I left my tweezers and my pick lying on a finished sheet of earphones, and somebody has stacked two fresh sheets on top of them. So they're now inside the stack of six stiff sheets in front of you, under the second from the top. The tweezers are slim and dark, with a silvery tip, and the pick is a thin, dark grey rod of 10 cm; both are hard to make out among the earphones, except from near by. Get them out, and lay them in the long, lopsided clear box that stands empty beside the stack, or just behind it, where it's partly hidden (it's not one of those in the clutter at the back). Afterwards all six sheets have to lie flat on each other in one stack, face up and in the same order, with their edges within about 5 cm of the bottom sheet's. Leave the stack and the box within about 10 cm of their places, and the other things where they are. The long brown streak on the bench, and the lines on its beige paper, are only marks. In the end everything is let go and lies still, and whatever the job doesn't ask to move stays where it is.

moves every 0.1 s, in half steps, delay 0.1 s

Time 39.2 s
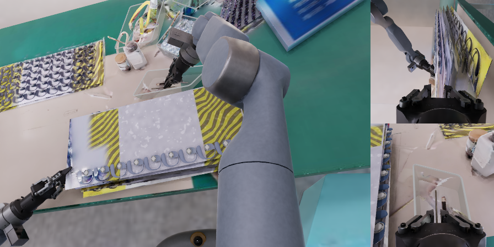C563 R439690378435576497505509600013e508585306 L373670301579499561501600500023e313591212

hold
hold
hold
hold
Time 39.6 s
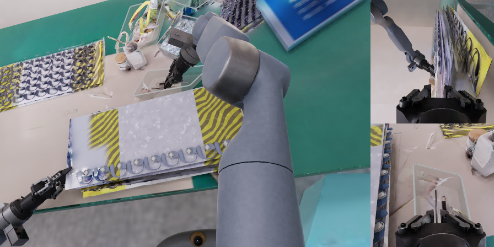C563 R439690378435576497505509600013e508585306 L373670301579499561501600500023e313591212

hold
R502492500 L500500500500500500514
R504484501 L500500500500500500513
R506466503 L500500500500500500512
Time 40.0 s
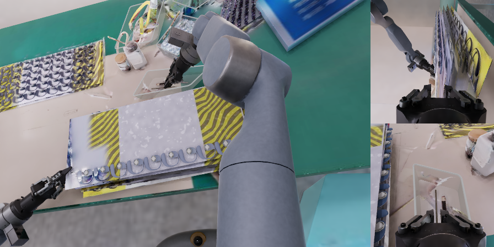C563 R440689378435576497505509600013e509583306 L374670301579499561501600500028e313591212

R508454503
R514440502500500500507 L493506495
R520434499500500500507 L489508492
R529430496500498500519 L476508482
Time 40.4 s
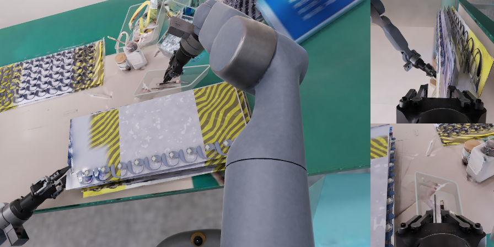C563 R442679379435576497505509599016e513575306 L373669301579498561502600501036e313591211

R531430492500498500515 L467510473
R533440493500500500523e548454489 L454508465
R529448492500500500515e546464488 L447506460
R517462492500500502514 L441498457498498502514
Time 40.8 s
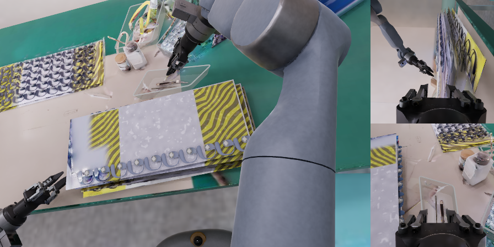C563 R449666379436577497505508600040e521564305 L367669295579498561502600501036e313590210

R509474493500498500507 L439490457498498502514
R505490495 L445486458498500502523
R500496498 L453482463498500502516e497476477
L465488473499500504515e497482481
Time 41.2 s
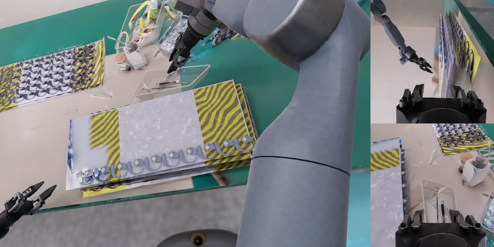C563 R451661378435576497505508600050e525561304 L357666288579497561503600501056e312586208

L475494480499498504508
L487500490
L495502495
L496502497
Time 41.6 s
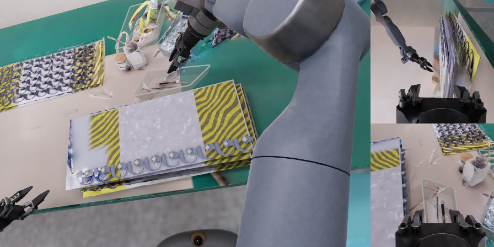C563 R451661378436576497505508600050e525561304 L353664285579498562502600501067e311583206

L496502497
L496502497
L496502497
L498504498
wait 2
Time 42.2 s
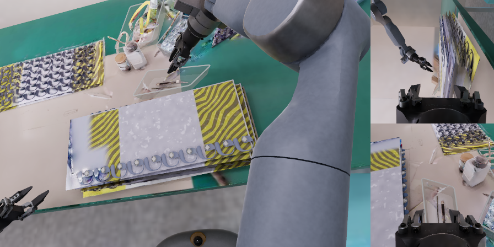C563 R451661378436576497505508600050e525561304 L353664285579499562501600500067e311583206

hold
hold
hold
hold
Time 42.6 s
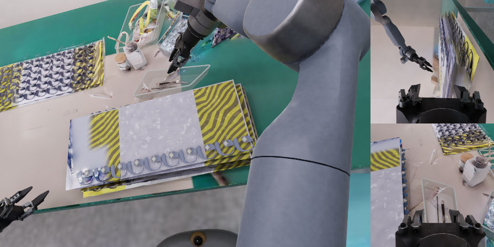C563 R451661378436576497505508600050e525561304 L353664285579499562501600500067e311583206

hold
hold
hold
hold
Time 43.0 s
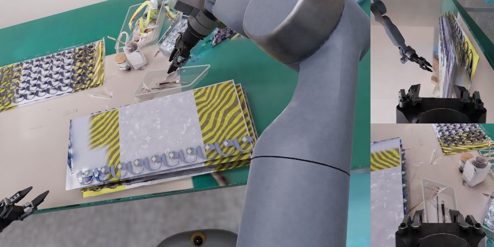C563 R451661378436576497505508600050e525561304 L353664285579499562501600500067e311583206

hold
hold
hold
hold
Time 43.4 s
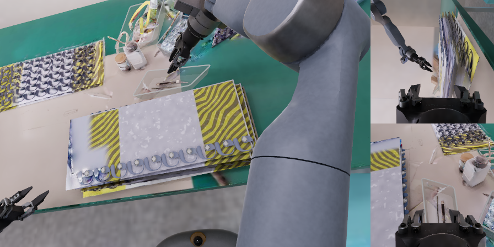C563 R451661378436576497505508600050e525561304 L353664285579499562501600500067e311583206

done
